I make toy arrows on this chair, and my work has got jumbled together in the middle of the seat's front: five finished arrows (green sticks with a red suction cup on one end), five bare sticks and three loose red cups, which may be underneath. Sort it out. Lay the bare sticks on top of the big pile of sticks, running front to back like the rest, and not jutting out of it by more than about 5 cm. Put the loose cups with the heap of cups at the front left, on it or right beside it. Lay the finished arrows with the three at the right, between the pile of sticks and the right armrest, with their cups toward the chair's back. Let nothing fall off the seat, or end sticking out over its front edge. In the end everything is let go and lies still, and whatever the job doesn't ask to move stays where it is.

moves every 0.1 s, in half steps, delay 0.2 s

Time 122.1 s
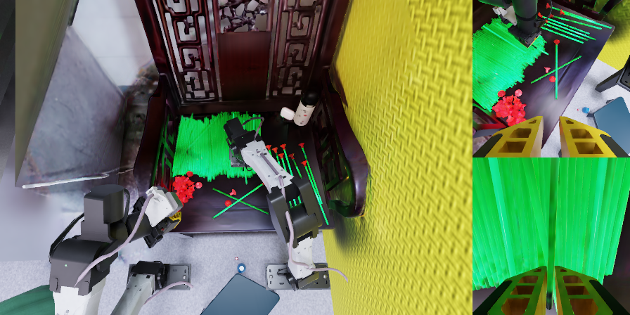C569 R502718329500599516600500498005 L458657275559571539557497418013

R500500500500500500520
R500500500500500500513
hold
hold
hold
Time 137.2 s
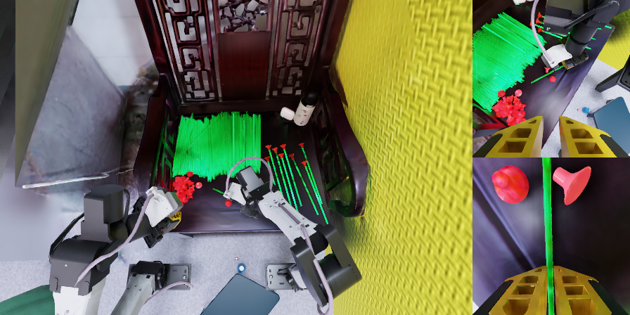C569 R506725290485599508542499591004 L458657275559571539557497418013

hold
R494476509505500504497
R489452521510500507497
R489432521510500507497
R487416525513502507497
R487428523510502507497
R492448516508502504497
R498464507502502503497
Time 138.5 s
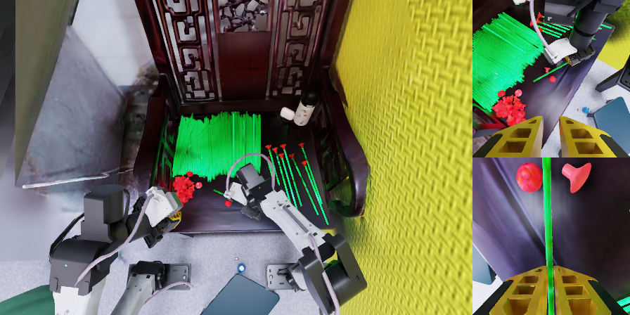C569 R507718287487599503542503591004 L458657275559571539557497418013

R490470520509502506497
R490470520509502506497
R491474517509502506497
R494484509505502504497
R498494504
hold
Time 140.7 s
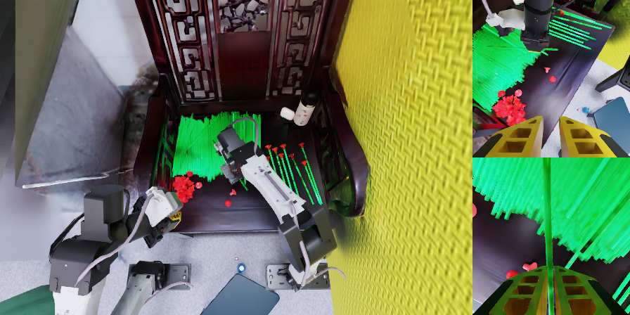C569 R493705318488598515587504549004 L458657275559571539557497418013

R484524565498556494497
R483526566500556493497
R484532565500556493497
R483536563501556494497
R501544557500544493497
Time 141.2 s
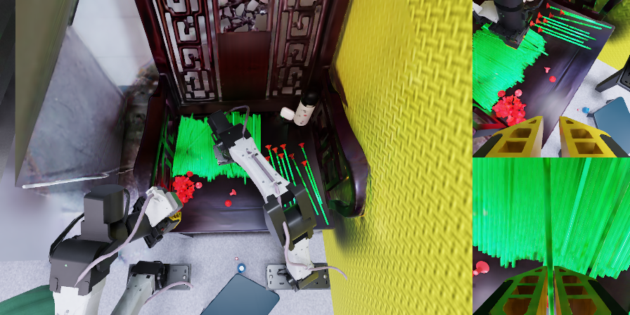C569 R488705330491598517598505520004 L458657275559571539557497418013

R514548547500532493497
R524548537500520490497
R520548520499512488497
R519546511499506488497
R515546506499504488497
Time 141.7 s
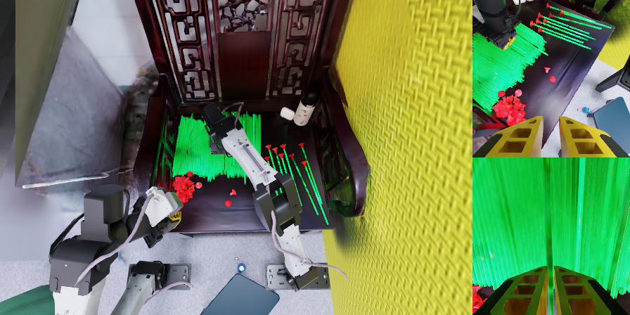C569 R485709339494598518600506499004 L458657275559571539557497418013

R514548499496502488497
R514554495495500486497
R513558490493500488497
R513562487492500486497
R515562486492500486497
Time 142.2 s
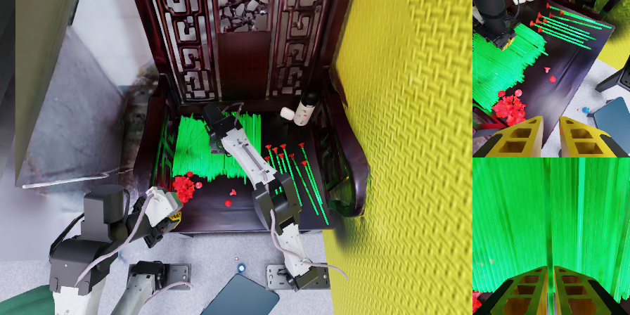C569 R484710340494598519600507498004 L458657275559571539557497418013

R514556489492500486497
R514552489492500486497
R514550489495500486497
R513546490495500486497
R514544489495500486497
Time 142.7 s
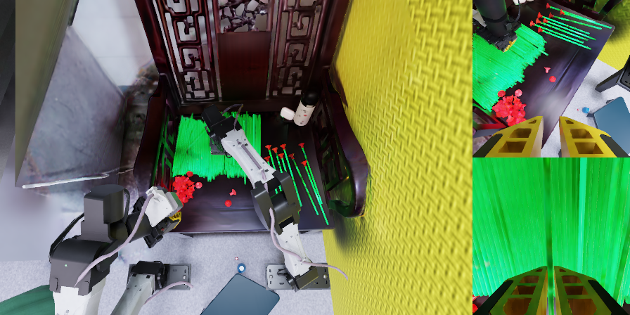C569 R484712339494598518600506498004 L458657275559571539557497418013

R511536491494500489497
R509524496497500492497
R506512498
hold
hold
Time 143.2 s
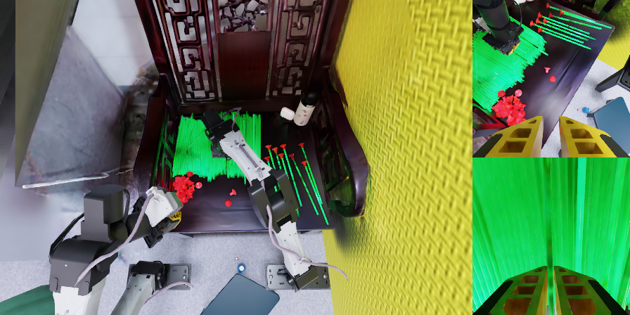C569 R486717338500599516600501498004 L458657275559571539557497418013

hold
R498496501
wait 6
R498498501501500502521
R498498501501500502521
R499498498500500500514
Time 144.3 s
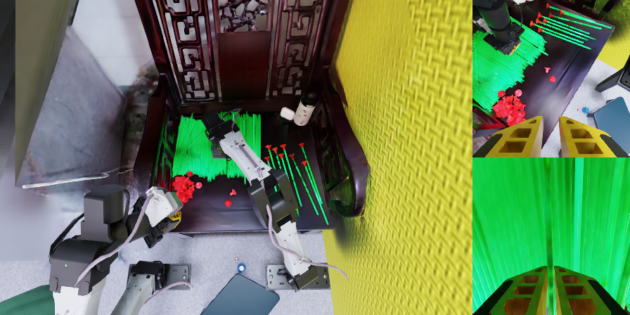C569 R486718338501599516600500498007 L458657275559571539557497418013

hold
hold
hold
R495466506505500504500
R491436514510500507500
R492420509510500507500
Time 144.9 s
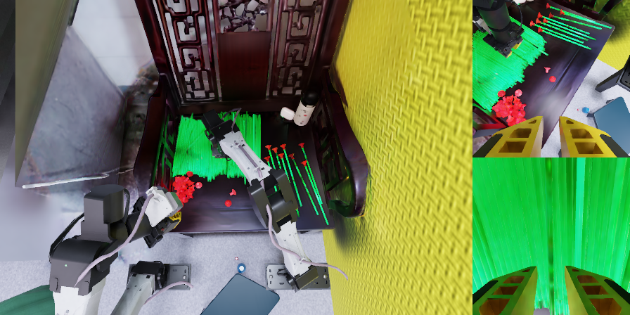C569 R486718338501599516600500498024 L458657275559571539557497418013

R488406504514500509500
R493424475507514510500
R497446450501530512500
R502468433496544511500
R501482429493550510500
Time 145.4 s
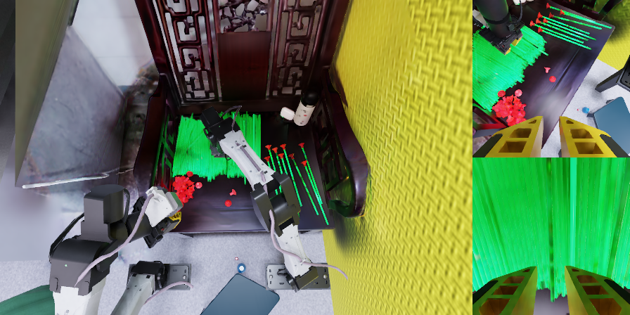C569 R486710335500599517600501496024 L458657275559571539557497418013

R497484434493554513500
R494480436497556515500
R494478439498558517500
R493478438497558515500
R493482438495558514500
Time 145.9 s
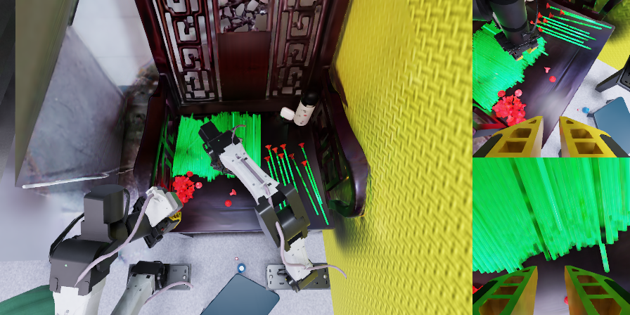C569 R487710318502599510593502464024 L458657275559571539557497418013

R493488438495558514500
R494492436494558512500
R494492436494558512500
R493494438496558511500
R493498438496560511500
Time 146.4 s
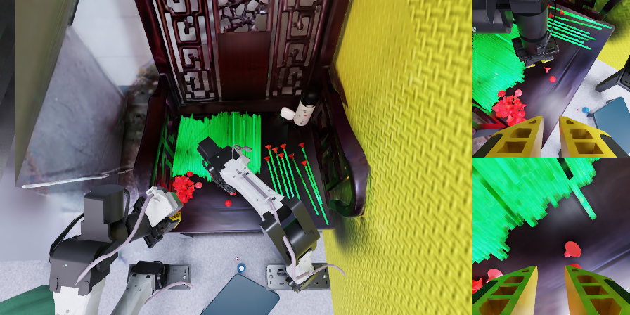C569 R488710306501600505579502438024 L458657275559571539557497418013

R493506442494554509500
R494514446494548509500
R495510464496536508500
R495514481496522505500
R494516495498514504500
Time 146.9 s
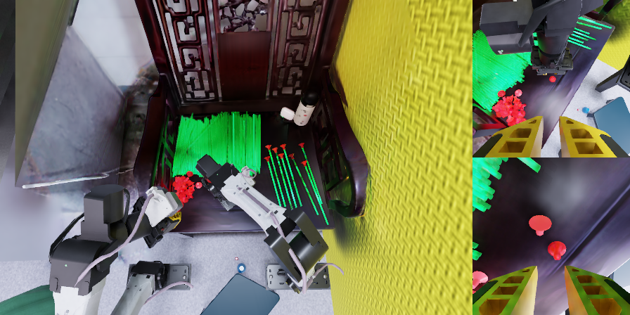C569 R488714292501600501555500416024 L458657275559571539557497418013

R496522498498508501500
R499526496
R501528494
R502524493494502499500
R501524494493502498500
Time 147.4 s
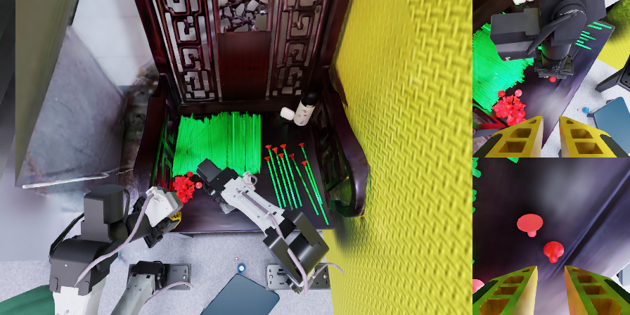C569 R487717292499600502550502414024 L458657275559571539557497418013

R499524496
R498528497
R499528496
R501524494
R501518494
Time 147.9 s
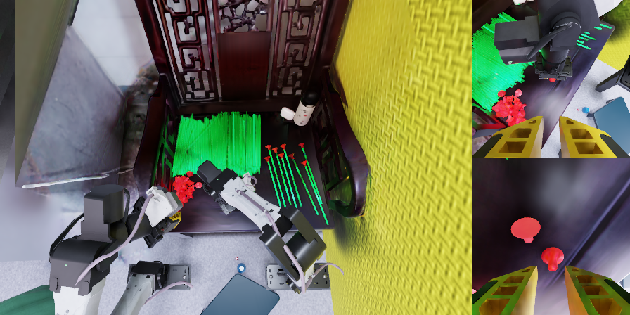C569 R487720292500600501550501414024 L458657275559571539557497418013

R499512496
R499512496
R499512496
R499512496
R499510496
R500506497
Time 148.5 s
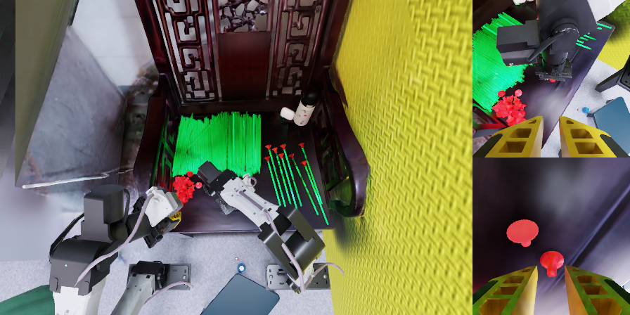C569 R487722292500600500550500413024 L458657275559571539557497418013

hold
hold
hold
hold
R501500502500500500476
R501500502500500500476
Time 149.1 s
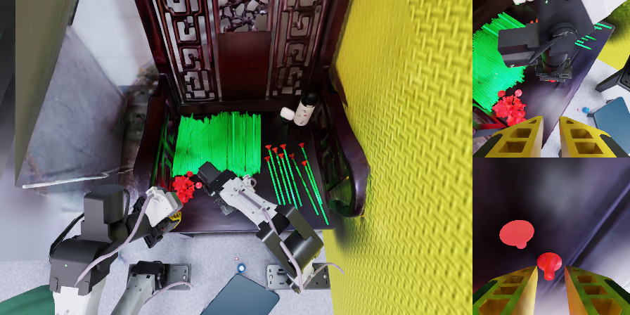C569 R487722292500600499550499413024 L458657275559571539557497418013

R500500500500500500493
R500500500500500500495
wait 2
R492474509506500505496
R483450518510500510496
R485432517510500510496
R485412519510500510496
R487420515509500508497
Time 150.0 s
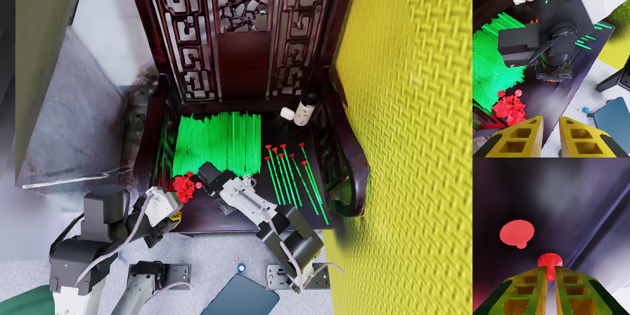C569 R487721291500600499550499413004 L458657275559571539557497418013

R490440513508500507497
R498460504504500502497
R500466503504500502497
R493466508505500504497
R490466513508500507497
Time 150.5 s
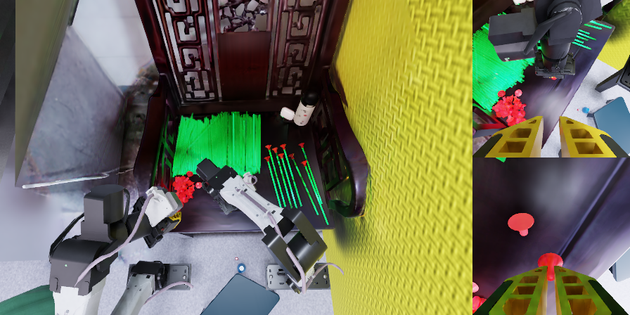C569 R488716291502600497550497413004 L458657275559571539557497418013

R488466514508500507497
R488468514508500507497
R488468514508500507497
R491472512508500507497
R495480506505500504497
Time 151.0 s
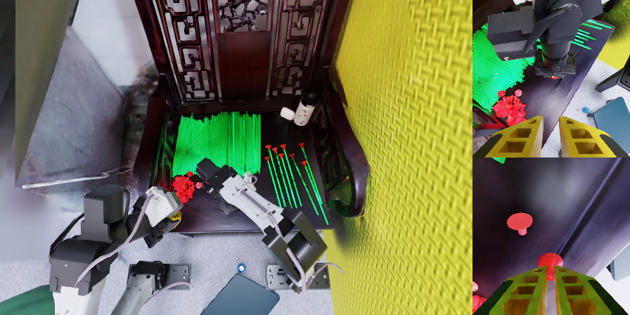C569 R487714291501600498550497413004 L458657275559571539557497418013

R498488504
R500496503
hold
hold
R486494508504498502497
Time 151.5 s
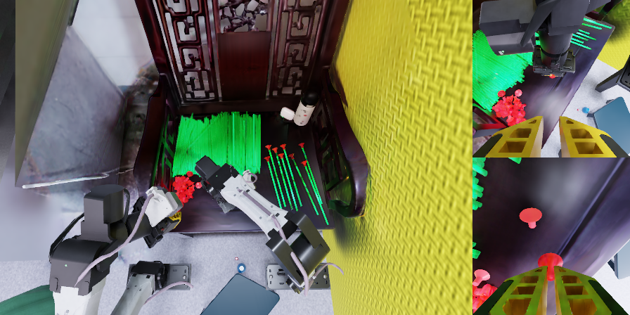C569 R487711292499600500550500413004 L458657275559571539557497418013

R471486517505496504497
R456488518505490504497
R450500513500486500497
R439520509496482495497
R429530509494478492497
R436528506495478494497
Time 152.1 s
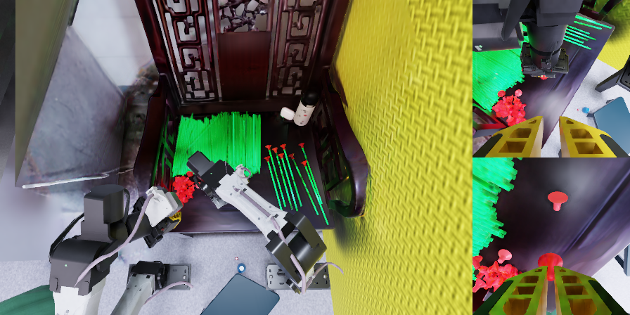C569 R479706296494600505552507415004 L458657275559571539557497418013

R434530510496478495497
R433534511498476494497
R445534507498480494497
R454546502497480492497
R460548503497482492497
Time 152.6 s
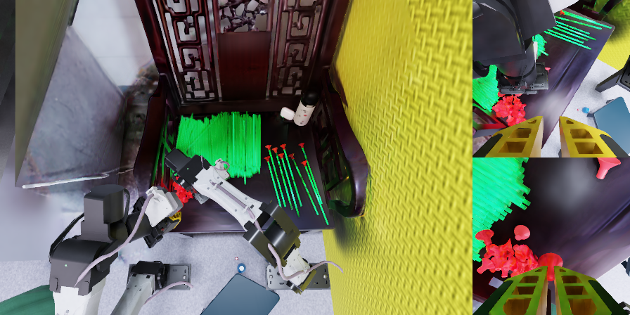C569 R465707299494600504562507422004 L458657275559571539557497418013

R468546504497484492497
R486554495493488490497
R497556492493490490497
R501558492493492490497
R504558489493492490497
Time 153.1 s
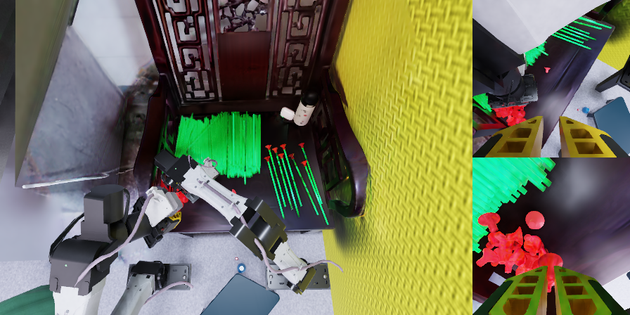C569 R458711300495600503568506427004 L458657275559571539557497418013

R504556489493494490497
R504562489493494490497
R503568488493494490497
R505572486493494490497
R508574484491494489497
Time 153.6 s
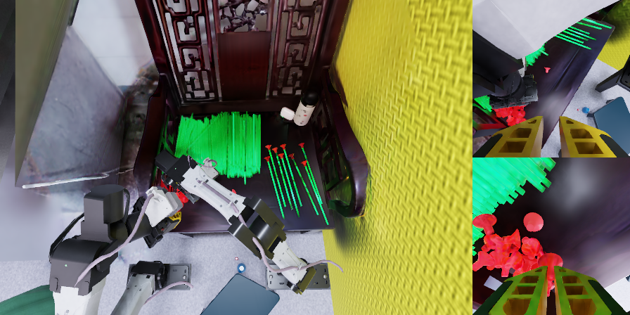C569 R458712300495600503569505427004 L458657275559571539557497418013

R511570481490494487497
R511560481490494487497
R509550483493494488497
R509546483494494489497
R509546483493496490497
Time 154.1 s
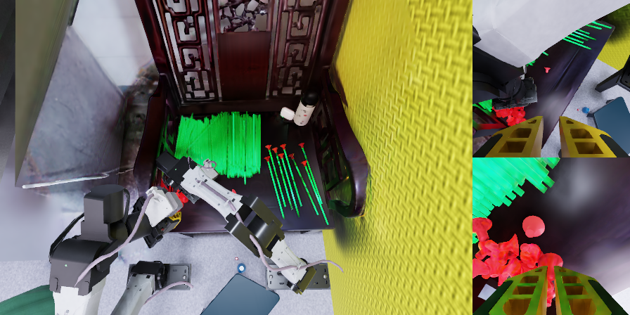C569 R457716301496600502569505427004 L458657275559571539557497418013

R511546484493496490497
R510540487496496491497
R507524492498496494497
R503508498
hold
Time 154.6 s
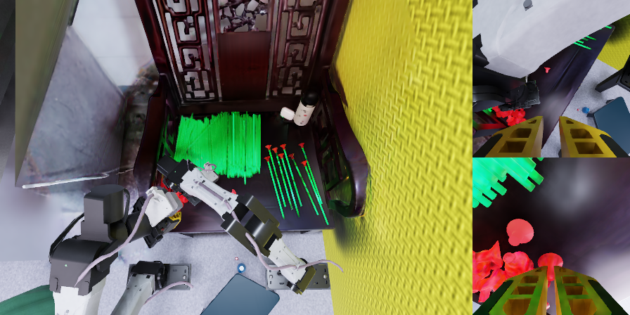C569 R458721299499600499570500429004 L458657275559571539557497418013

hold
hold
hold
hold
hold
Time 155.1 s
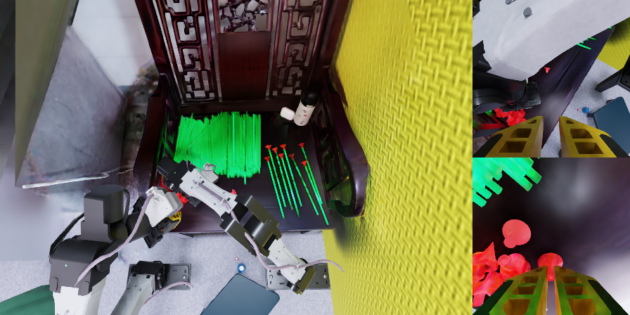C569 R458722298500600500571500429004 L458657275559571539557497418013

R500498500500502500515 L500500500500500500525
R498498501500502500515 L500500500500500500525
R498498501498502501510 L500500500500500500512
hold
hold
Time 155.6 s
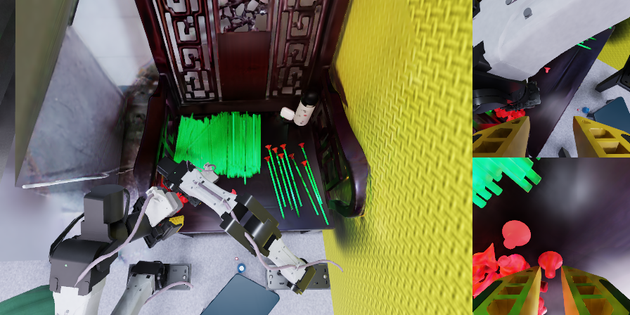C569 R459722298500600500571500429018 L458657275559571539557497418037

hold
R490470507504500505500
R483442513507500510500
R479442516509500511500
R494428525509502511500
R505410536508504514500
R520396540511500517500
R538390539510494520500
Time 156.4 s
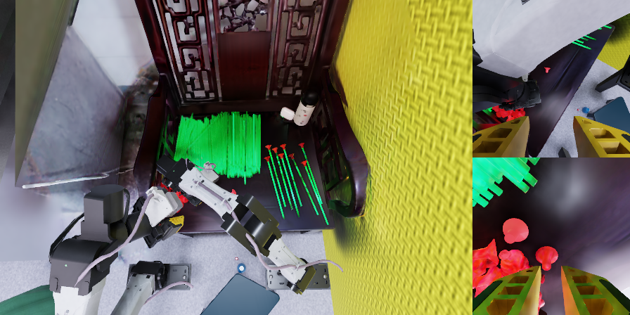C569 R460719298502600498571497429018 L458657275559571539557497418037

R549392528508490517500
R554400521508486517500
R555410516506482518500
R560416509505480516500
R545434503504484515500
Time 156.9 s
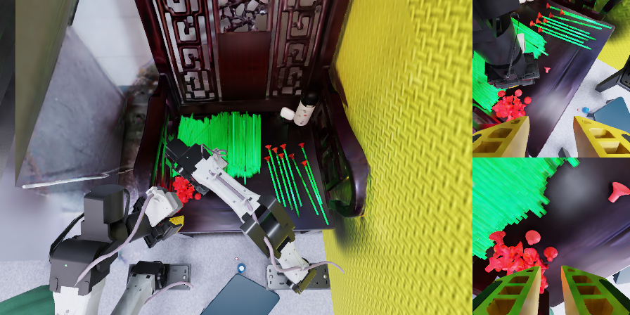C569 R468703305495600503572506431018 L458657275559571539557497418037

R547436499505482514500
R555436496505480514500
R567428499509480516500
R552438498508484514500
R552438493511482514500 L505496506500504503500
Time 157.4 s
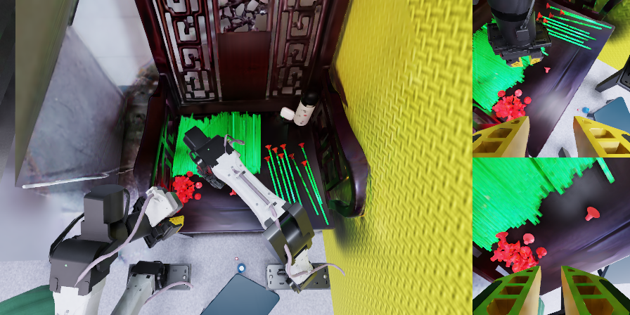C569 R480692307489599505578512439018 L458657275559571539557497418037

R557442486510478513500 L510494510500506503500
R570438487511478514500 L514490515501506504500
R551444488511482511500 L511488511501506504500
R551446481514480512500 L511492521498504507500
R556452475514476512500 L514502532494502509500
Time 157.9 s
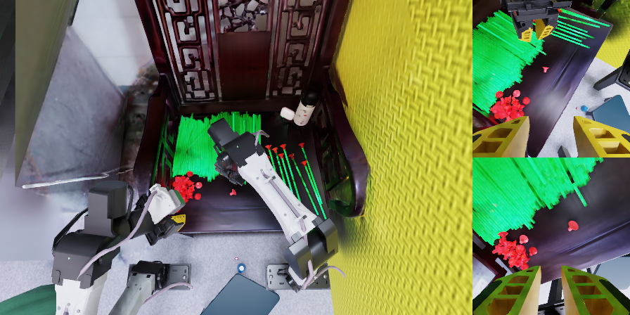C569 R491683308484598510582519446018 L460657276559573536555496417037

R572446472517476512500 L518512539490502513500
R551452478514480512500 L509508531493498510500
R548456471516476511500 L516512538493498513500
R553462464517474509500 L525520546491500517500
R567458459522474509500 L534526557486502521500
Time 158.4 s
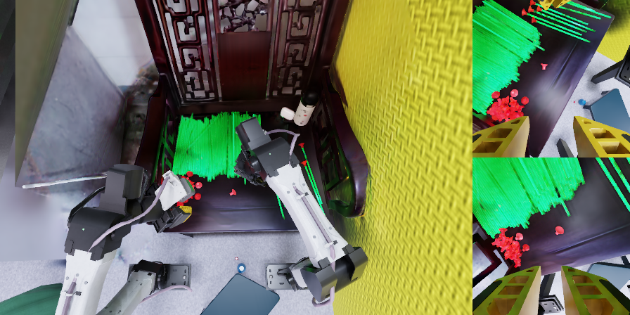C569 R503675305478596516586527456018 L463661281555579527553492416037

R546460468519478508500 L521522544491498517500
R541464461520476507500 L526526541493498520500
R544474456521474504500 L534528542494500522500
R557472449525472503500 L546540553491502524500
R538470461521476504500 L529532541493500520500
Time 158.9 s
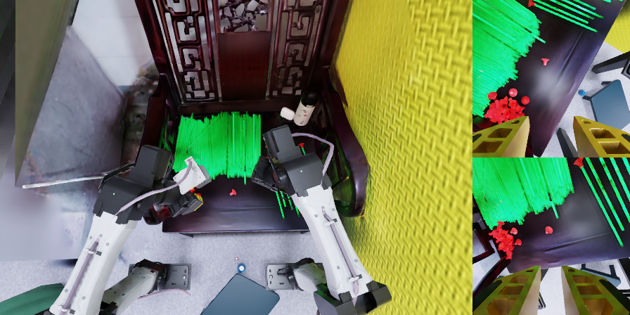C569 R514669299474594524590533470018 L469667289546587517551489415037

R530476460522474503500 L530532535496500521500
R529486455523474500500 L540534535499502521500
R535486448527474499500 L549548538497504525500
R524482459523478500500 L534542532499500521500
R518486461524476499500 L535542529500500520500
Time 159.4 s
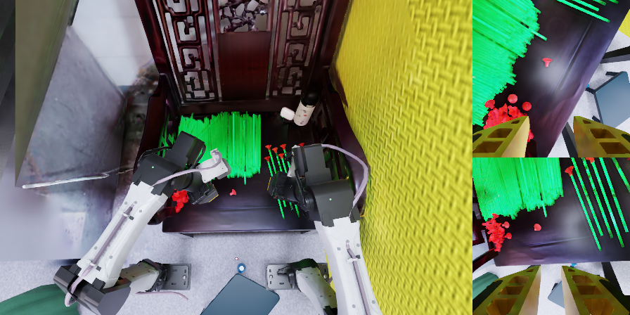C569 R526666290472590534593534486018 L479678296532595506549489413037

R518496458522476496500 L539542528501500522500
R522496450526476495500 L550554530501504524500
R514492462523478497500 L535546523500502520500
R510496460524476495500 L534548522503502520500
R509502456524476492500 L539548521506502521500
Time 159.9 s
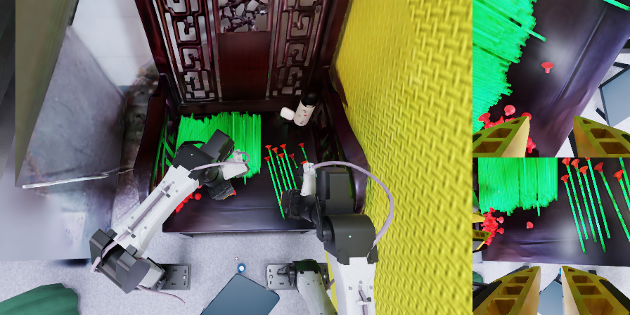C569 R532664283472585545595531500018 L486690299518598500547491412037

R509506453524476489500 L545556519506504521500
R506504452527476487500 L533568510501502522500
R503506458526476488500 L520566507502502519500
R499508463521478489500 L514558505503500518500
R495506476515480493500 L506540501503500513500
